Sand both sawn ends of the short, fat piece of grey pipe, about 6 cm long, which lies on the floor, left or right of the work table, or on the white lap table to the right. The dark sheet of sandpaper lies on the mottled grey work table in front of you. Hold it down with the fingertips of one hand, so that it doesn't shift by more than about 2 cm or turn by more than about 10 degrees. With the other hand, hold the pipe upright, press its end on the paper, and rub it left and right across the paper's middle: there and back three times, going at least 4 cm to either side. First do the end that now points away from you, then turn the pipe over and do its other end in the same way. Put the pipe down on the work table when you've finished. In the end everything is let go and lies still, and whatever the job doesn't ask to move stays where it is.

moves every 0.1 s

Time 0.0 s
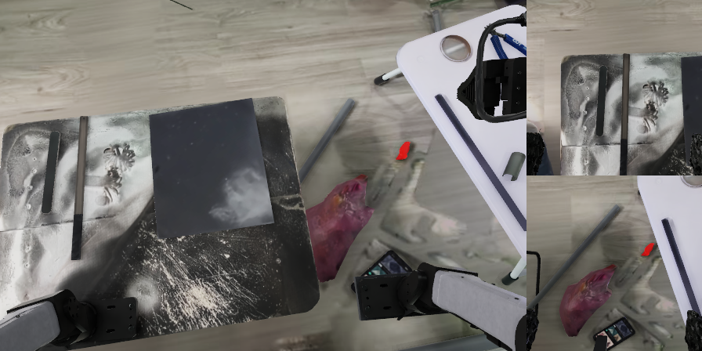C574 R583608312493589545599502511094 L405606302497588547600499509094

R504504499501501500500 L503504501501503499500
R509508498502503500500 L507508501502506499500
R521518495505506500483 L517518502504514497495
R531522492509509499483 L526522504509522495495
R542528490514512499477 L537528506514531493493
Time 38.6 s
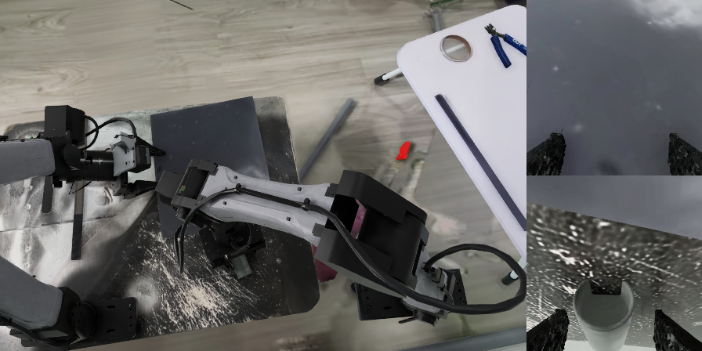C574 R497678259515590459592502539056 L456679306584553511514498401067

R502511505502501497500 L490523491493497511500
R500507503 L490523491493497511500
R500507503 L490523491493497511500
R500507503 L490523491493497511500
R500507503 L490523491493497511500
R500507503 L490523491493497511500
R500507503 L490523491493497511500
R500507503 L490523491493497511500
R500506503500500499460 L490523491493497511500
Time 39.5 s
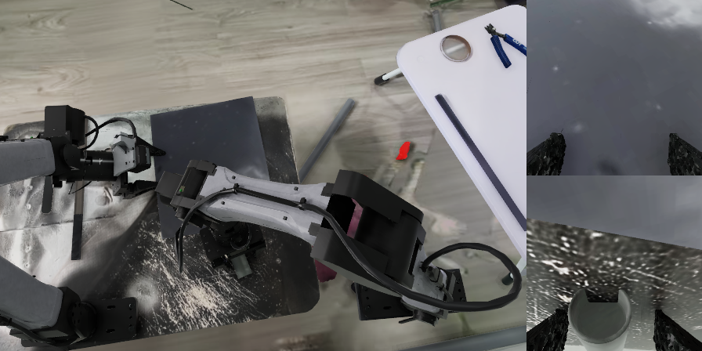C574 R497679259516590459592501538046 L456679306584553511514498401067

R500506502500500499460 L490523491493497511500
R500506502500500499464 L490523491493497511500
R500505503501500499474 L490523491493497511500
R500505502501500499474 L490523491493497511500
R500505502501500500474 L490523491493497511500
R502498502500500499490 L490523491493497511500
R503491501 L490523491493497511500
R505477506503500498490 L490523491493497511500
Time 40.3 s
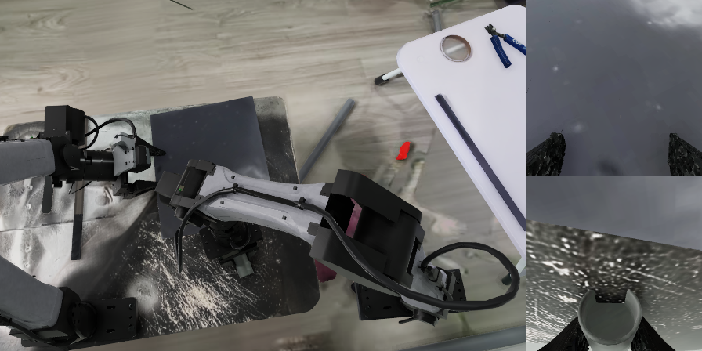C574 R497679259517590460592500538027 L456679306584553511514498401067

R508462511506500498490 L490523491493497511500
R499463530518499507490 L490523491493497511500
R491467547530499516490 L490523491493497511500
R487467559539497524490 L490523491493497511500
R484470565543494528490 L490523491493497511500
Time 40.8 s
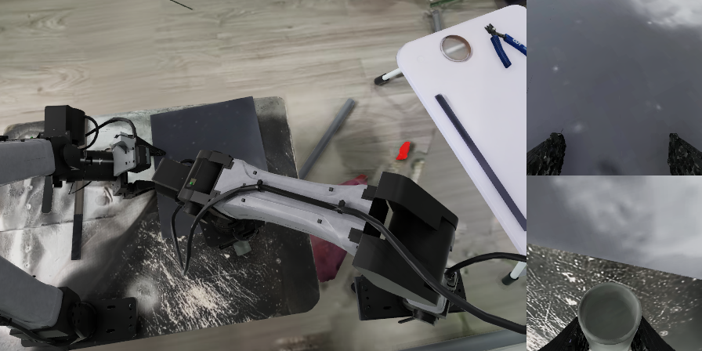C574 R495672271506599486591501541027 L456679306584553511514498401067

R484471566545494528490 L490523491493497511500
R482471567545494528490 L490523491493497511500
R481467567546494528490 L490523491493497511500
R479462567547494529490 L490523491493497511500
R478456567548494531490 L490523491493497511500
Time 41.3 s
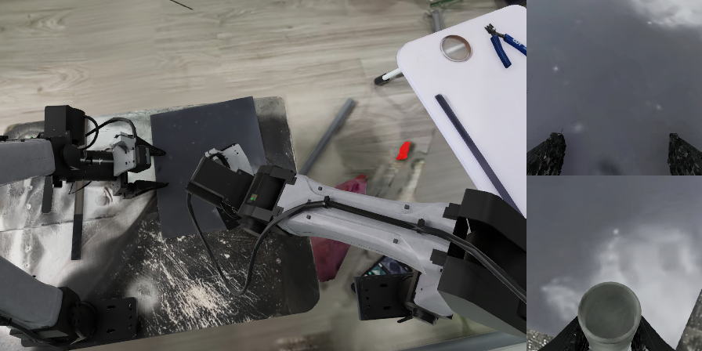C574 R496671290480593532587501549028 L456679306584553511514498401067

R477450566549494532490 L490523491493497511500
R481452563547495531490 L490523491493497511500
R484453559545497530490 L490523491493497511500
R487461547539498526490 L490523491493497511500
R488466537534498523490 L490523491493497511500
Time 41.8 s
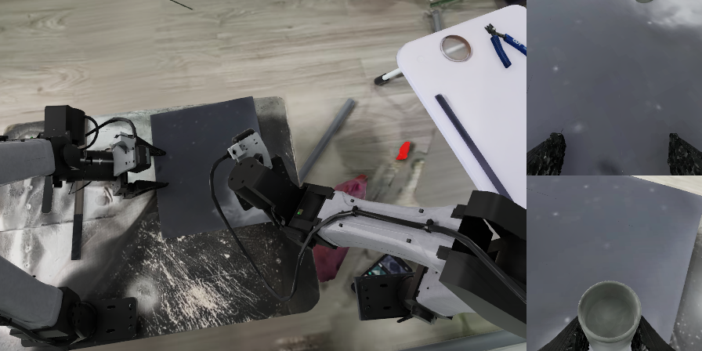C574 R497671307460566564584499554028 L456679306584553511514498401067

R485475523527498519490 L490523491493497511500
R487488512522497515490 L490523491493497511500
R492496505516498511490 L490523491493497511500
R497503501511498507490 L490523491493497511500
R501511496504497501490 L490523491493497511500
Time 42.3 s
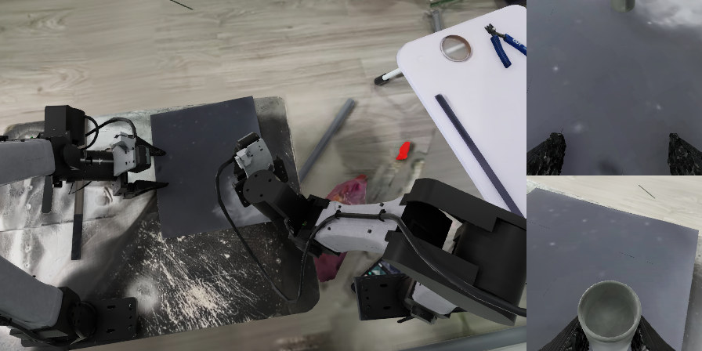C574 R495674311453548574584498555028 L456679306584553511514498401067

R505518492499496497490 L490523491493497511500
R507521489496496494490 L490523491493497511500
R508523488495496493490 L490523491493497511500
R509522489495496492490 L490523491493497511500
R509522489495496492490 L490523491493497511500
R509522489495496492490 L490523491493497511500
R509522489495496492490 L490523491493497511500
R509522489495496492490 L490523491493497511500
R509522488495496492490 L490523491493497511500
R509522488495496492490 L490523491493497511500
R509522489495496492490 L490523491493497511500
R504520484495493493490 L490523491493497511500
R500518479494491494490 L490523491493497511500
R491522480493494493490 L490523491493497511500
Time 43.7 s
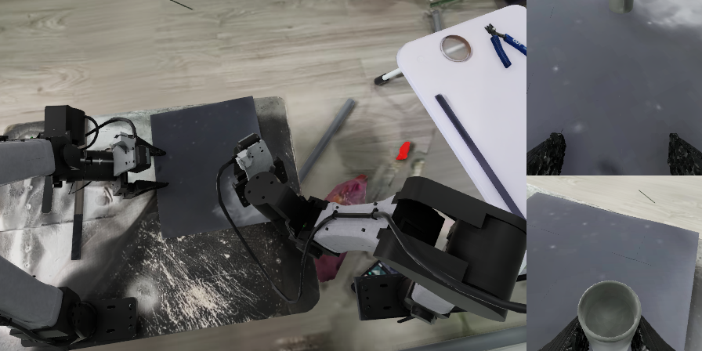C574 R495674311452546575584499555028 L456679306584553511514498401067

R482525481492497492490 L490523491493497511500
R466524481492497492490 L490523491493497511500
R452524479491494494490 L490523491493497511500
R440525476488490496490 L491523490493498511500
R436526471488487498490 L492523489493498511500
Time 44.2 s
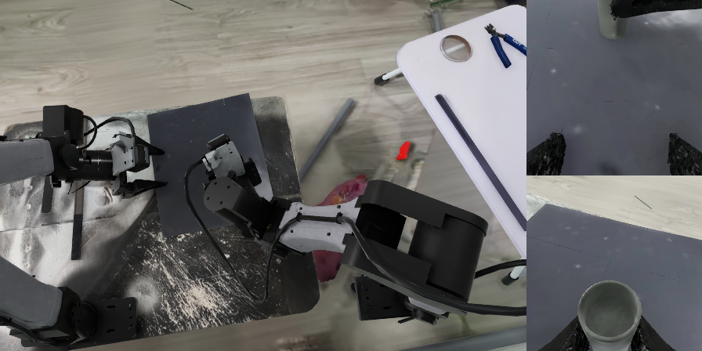C574 R481674311457545579586494550027 L455679306584553512515499401067

R447523473489489496490 L492523489493498511500
R452521475491490496490 L492523489493498511500
R466521478491491496490 L492523489493498511500
R479522479492492496490 L492523489493498511500
R500525484493494493490 L492523489493498511500
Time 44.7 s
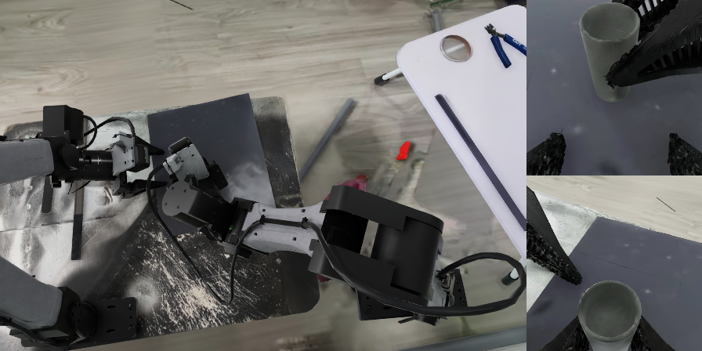C574 R467674309454546576585497553027 L455679306584553512515499401067

R511529487494495490490 L492523489493498511500
R511528487494495490490 L492523489493498511500
R510527487494495491490 L492523489493498511500
R510527487494495491490 L492523489493498511500
R510527487494495491490 L492523489493498511500
R510527487494495491490 L492523489493498511500
R510527487494495491490 L492523489493498511500
R510527487494495491490 L492523489493498511500
R510526487494495491490 L493523489493498511500
R506517489496491496490 L492523489493498511500
R502508491498487502490 L492523489493498511500
R515510493498489500490 L493523489493498511500
R527511493497491496490 L492523489493498511500
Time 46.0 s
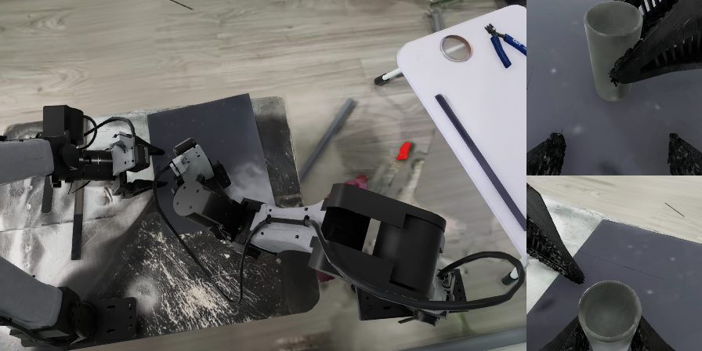C574 R468674308447543573581501558027 L455679306584553512515499401067

R540512494497493494490 L492523489493498511500
R549512496498496492490 L492523489493498511500
R554513499498498492490 L492523489493498511500
R556513501498499491490 L492523489493498511500
R558515503498501491490 L492523489493498511500
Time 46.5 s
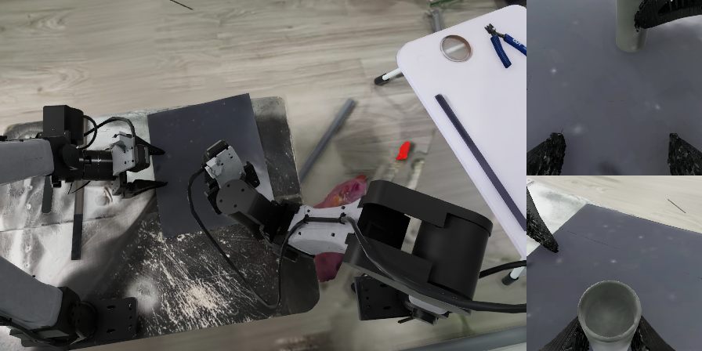C574 R482674307443543570578502563027 L455679306584553512515499401067

R559516503497502490490 L492523489493498511500
R547516502497502490490 L492523489493498511500
R536516501497502490490 L492523489493498511500
R504515496496502493490 L492523489493498511500
R480513491495502495490 L492523489493498511500
